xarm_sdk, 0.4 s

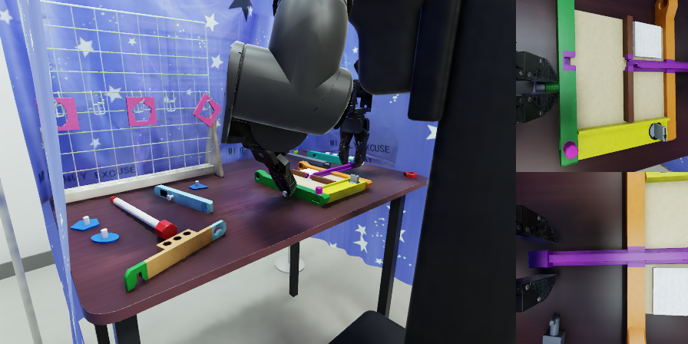R 249 -253 35, 2 1 -100, 100 1 2, 42. L 202 79 27, 0 -51 -86, -100 1 0, 15. Camera -332 594 281, 76 -59 -27, -61 -79 -1
right.set_servo_cartesian([248.7, -252.7, 35.2, 179.1, -0.8, 90.8])
right.set_gripper_position(332)
left.set_servo_cartesian([202.3, 79.5, 26.7, -179.9, -30.3, -90.5])
left.set_gripper_position(118)

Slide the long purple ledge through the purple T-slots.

right.set_servo_cartesian([250.0, -252.7, 34.5, 179.1, -0.8, 90.8])
right.set_gripper_position(0)
left.set_servo_cartesian([202.2, 79.4, 26.7, -179.9, -30.4, -90.5])
left.set_gripper_position(0)
